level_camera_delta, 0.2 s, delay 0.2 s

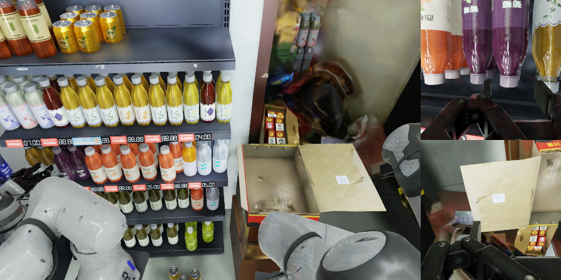R 539 620 520, 6 88 47, -99 0 12, 89. L -663 839 752, 21 21 95, -98 0 22, 55. Camera 1022, 0 68 74, 100 0 0

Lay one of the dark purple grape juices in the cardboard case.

R500500501500500500500 L497502505500499500501
